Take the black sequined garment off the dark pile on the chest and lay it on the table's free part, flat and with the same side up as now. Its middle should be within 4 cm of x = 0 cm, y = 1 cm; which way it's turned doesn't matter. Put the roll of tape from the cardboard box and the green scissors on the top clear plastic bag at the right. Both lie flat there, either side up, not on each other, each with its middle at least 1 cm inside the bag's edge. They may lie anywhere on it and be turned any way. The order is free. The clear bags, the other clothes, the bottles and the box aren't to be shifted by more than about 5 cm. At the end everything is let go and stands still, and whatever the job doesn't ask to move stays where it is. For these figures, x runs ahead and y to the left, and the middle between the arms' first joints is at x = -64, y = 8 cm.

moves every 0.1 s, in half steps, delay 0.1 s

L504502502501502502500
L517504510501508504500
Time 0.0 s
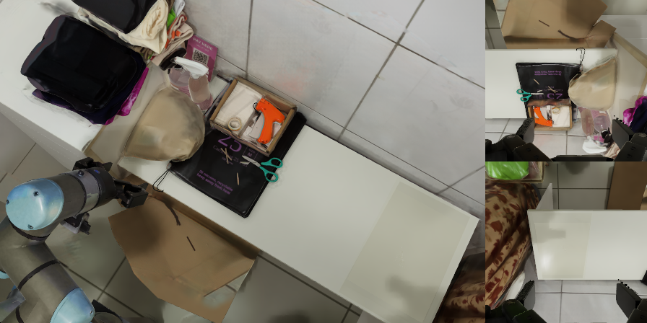C572 R579758243525588541414501550088 L439758325526588540414502552087

L539510522500518510500
L560516534498528516500
L578526544497536521500
L595536551497542524500
L611548557497548524500
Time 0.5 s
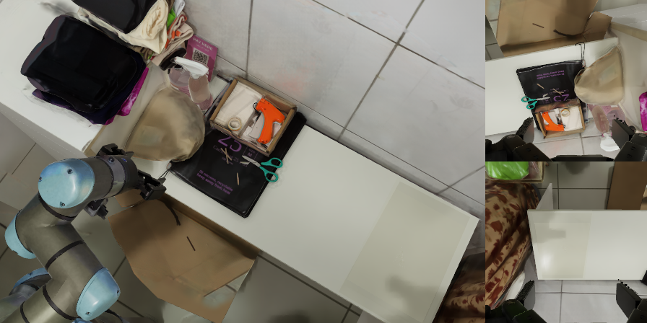C572 R579758243525588541414501550088 L452763333522591534428492569087

L622562562496554527500
L630580564495560528500
L636596562495564528500
L639612558492566524500
L637624552492566524500
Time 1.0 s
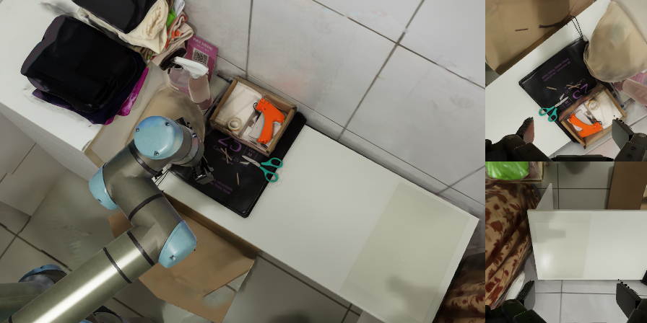C572 R579758243525588541414501550088 L485785349514597519476485596087

L632636548490564524500
L623644539490564521500
L613648532488560518500
L601646524488556515500
L586638516490550514500
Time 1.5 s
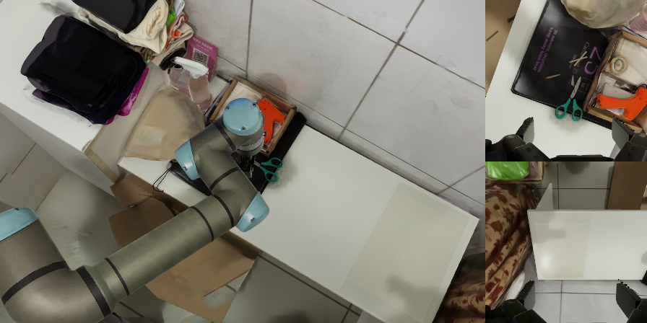C572 R579758243525588541414501550088 L511818357505600506526493596087

L570626511491544511500
L555604506491536508500
L539580505493526507500
L526550502498516504500
L512522499498508501500
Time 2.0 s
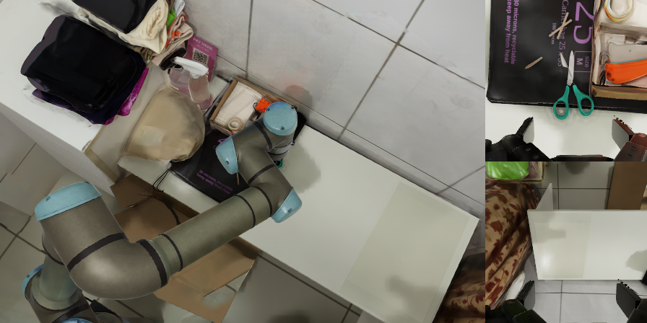C572 R579758243525588541414501550088 L521837358500600500547500588087

L503506501
hold
hold
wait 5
L505546504500494500500
L507630507500482500500
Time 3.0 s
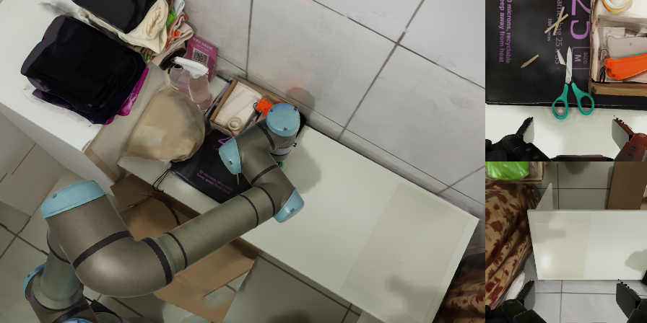C572 R579758243525588541414501550088 L522843358500600500546500589087

L504666507500476500500
L499608503500484500500
L498532501
hold
hold
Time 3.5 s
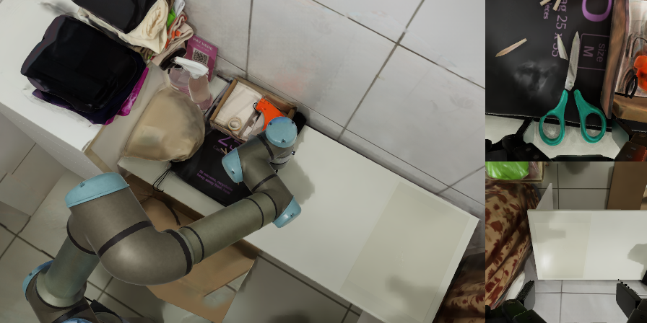C572 R579758243525588541414501550088 L522860359500600500538500593087

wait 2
L500500500
L500502500
L500504500
L500506500
L500508500
L500510500
L500510500
L500510500
L500506500
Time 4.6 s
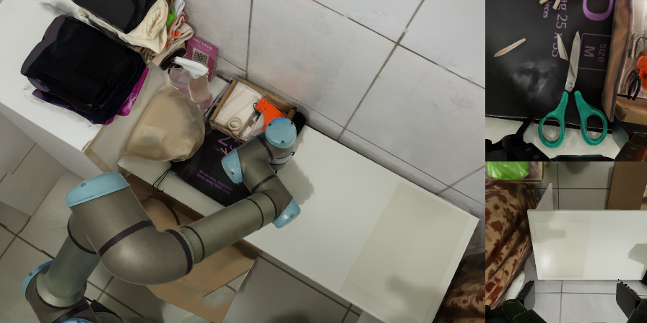C572 R579758243525588541414501550088 L522861359500600500538500593087

L499508498
L499508498
L500510500
L502508499
L502508499
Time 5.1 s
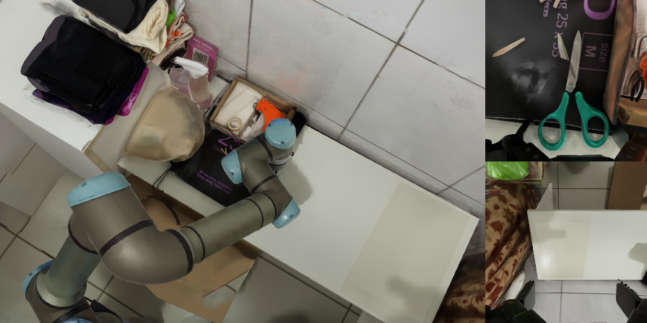C572 R579758243525588541414501550088 L522862359500600500538500593087

L502508499
L500510500
L499512498
L500500500
hold
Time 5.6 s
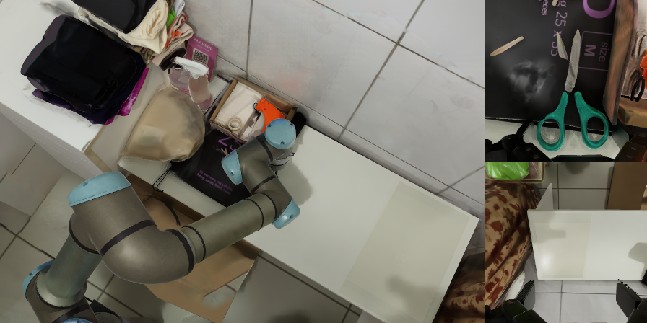C572 R579758243525588541414501550088 L523863359501600500538500593087

hold
hold
hold
L500496500500500500495
L500494500500500500495
L500492500500500500488
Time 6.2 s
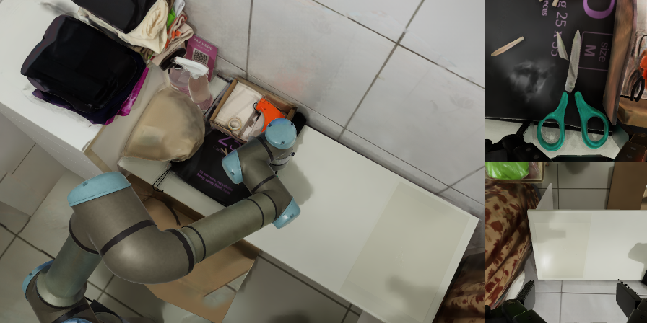C572 R579758243525588541414501550088 L522862359500600500538500593082

L500494500500500500492
L500494500502500499484
L500496500500500500491
L500498500500500500460
L500502500500500500460
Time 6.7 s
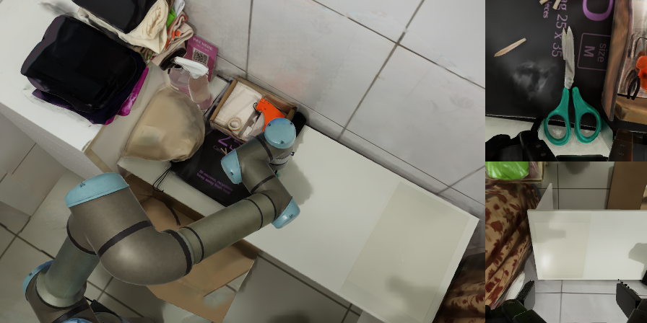C572 R579758243525588541414501550088 L523860359501600500538500593064

L500504500500500500460
L500504500500500500460
L499502498498500501460
L499504498500500500460
hold
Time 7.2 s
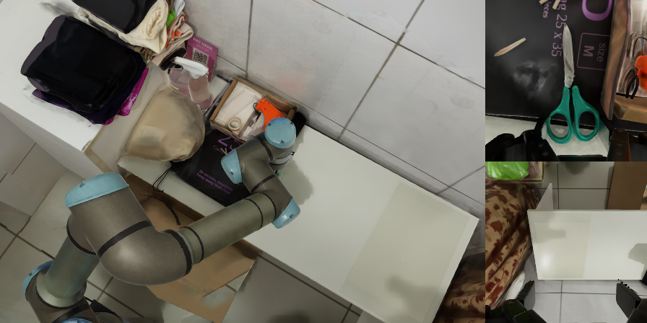C572 R579758243525588541414501550088 L523860359501600500538499593060

L498504501
hold
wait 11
L500482500
L500460500
L510422493
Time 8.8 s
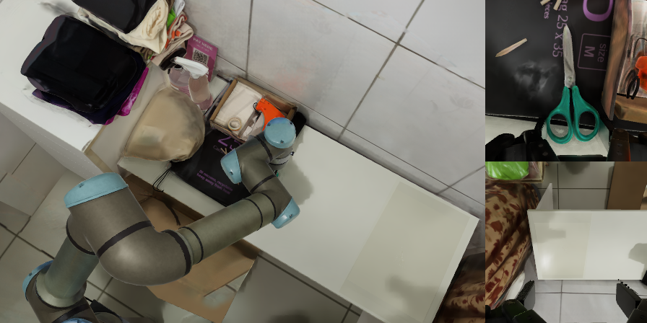C572 R579758243525588541414501550088 L522858359501600500538500593060

L520400487
L542398469
L555410456
L542448466
L517478486
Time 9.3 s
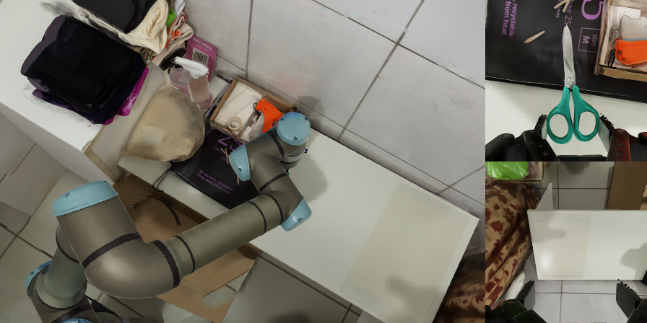C572 R579758243525588541414501550088 L531838352501600500538500593060

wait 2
L507500500
L526504492500494500490
L553508481500488500490
L580516468498482501490
L601518456498480501490
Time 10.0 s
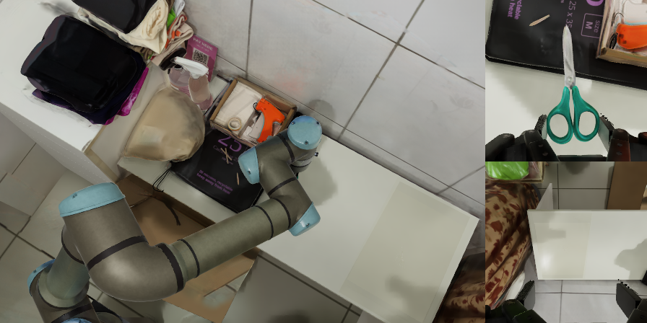C572 R579758243525588541414501550088 L541839349501600500530500595060

L620524442498474501490
L632528427501470502490
L642534413501468502490
L644538402500468500490
L643542391498466501490
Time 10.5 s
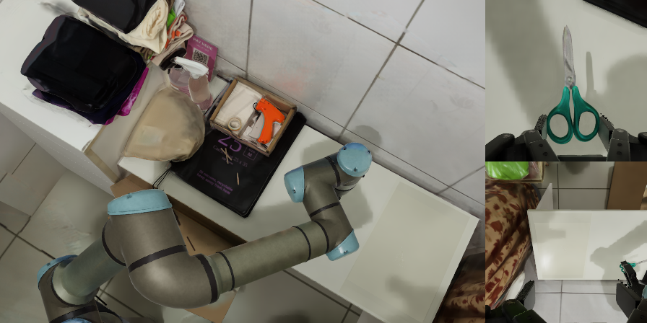C572 R579758243525588541414501550088 L569845333501600501509499600060

L638544380498464501490
L631544372498464501490
L620546370500466500490
L605546373500470500490
L589544379501472502490
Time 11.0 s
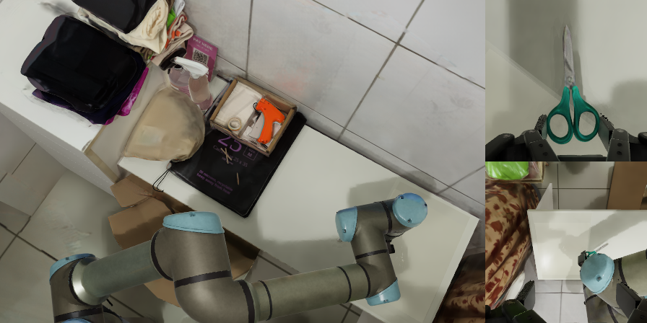C572 R579758243525588541414501550088 L598854304501600500482500598060

L574538392499476503490
L558534407499478503490
L542528430500484500490
L526518456500490500490
L513508479
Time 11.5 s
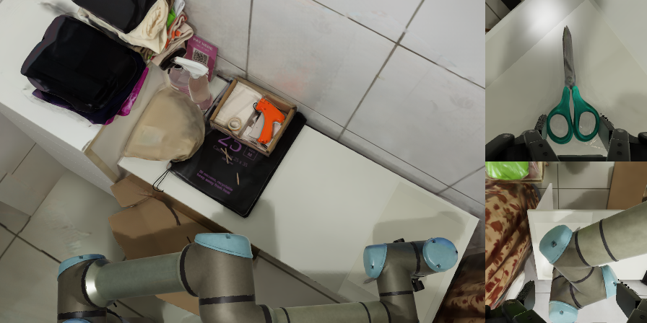C572 R579758243525588541414501550088 L611860285500600500467500594060

L503504493
L499504498
L499504498
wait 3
L502504499
L500506500
L500508500
L500506500
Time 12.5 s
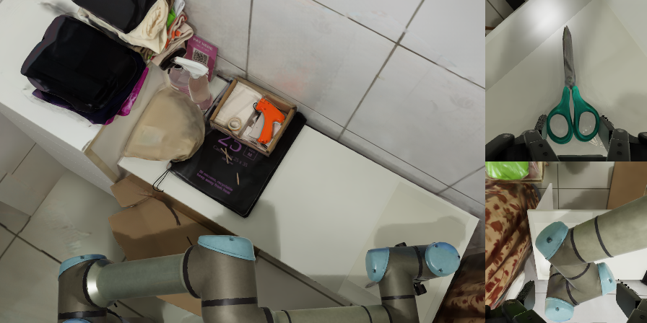C572 R579758243525588541414501550088 L611862285500600500466500594060

L500506500
L500506500
L500506500
L500506500
L500504500
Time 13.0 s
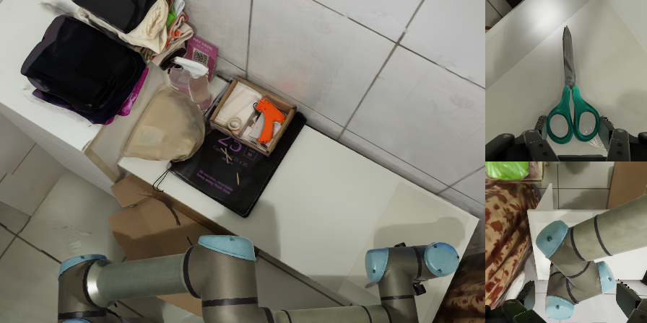C572 R579758243525588541414501550088 L611863285500600500466500594060

L500500500
hold
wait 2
L500500500500500500515
L500498500500500500515
L500498500500500500515
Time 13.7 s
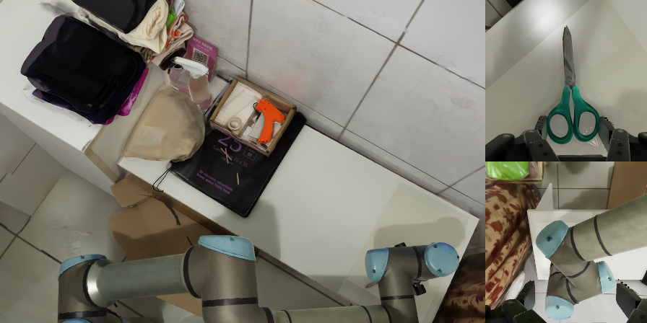C572 R579758243525588541414501550088 L611863285500600500466500594065

L500496500500500500510
L499478503
L498462504
L480438535
L463426564
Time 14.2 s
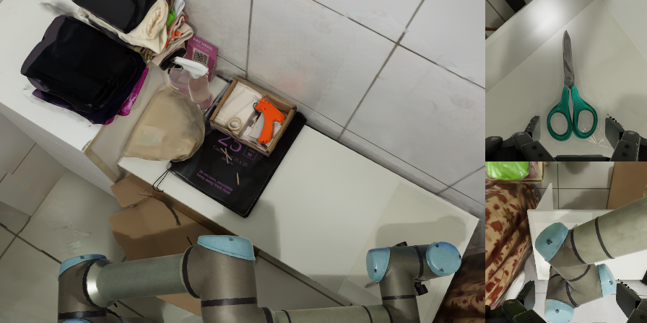C572 R579758243525588541414501550088 L610858286500600500467500594075

L447420589500500500482
L444422591500500500482
L464448561500500500484
L485476527
hold
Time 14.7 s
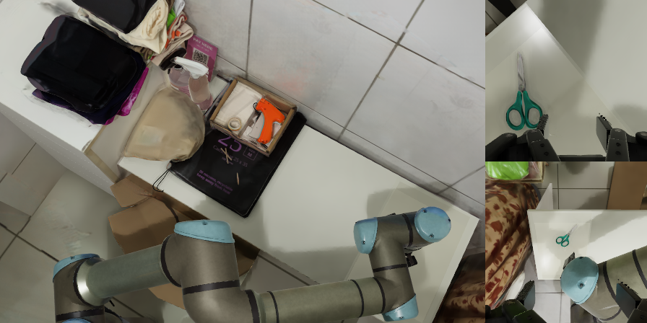C572 R579758243525588541414501550088 L601844301500600500466500594057

hold
hold
L484496530500496500500
L436486609500484500500
L366474712501466497500
L390474669501472497500
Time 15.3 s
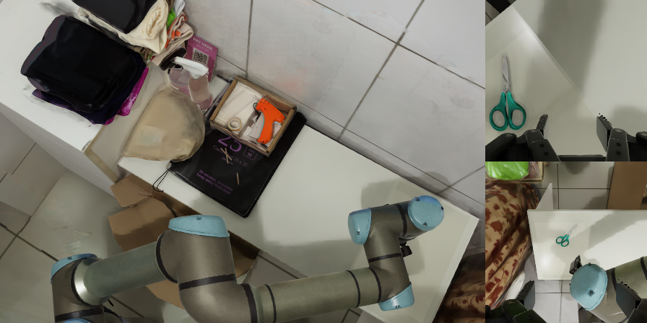C572 R579758243525588541414501550088 L587842324500600500455500589057

L341470700502466499500
L272466737500456500500
L296470709500460500500
L275470682499458498500
L233474669500454500500
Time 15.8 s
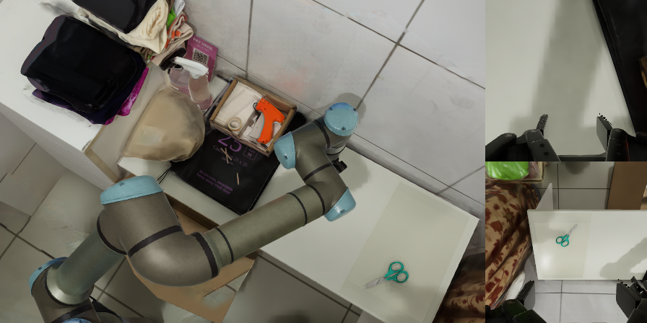C572 R579758243525588541414501550088 L542837367500600499430500572057

L262478647502460499500
L294480599502468499500
L311486575500470500500
L308484573500470500500
L417490527502488499500
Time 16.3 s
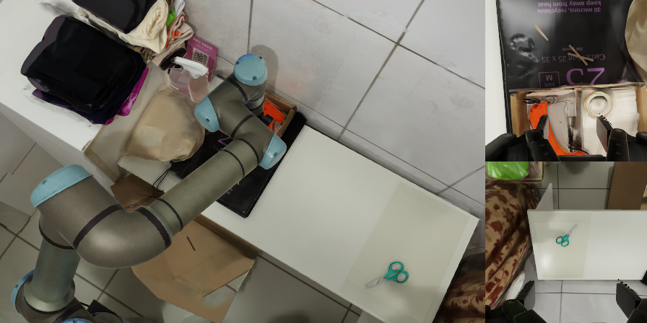C572 R579758243525588541414501550088 L496834389500600499414500552057

L480494506
L500496500
hold
hold
L498520501
L498564501
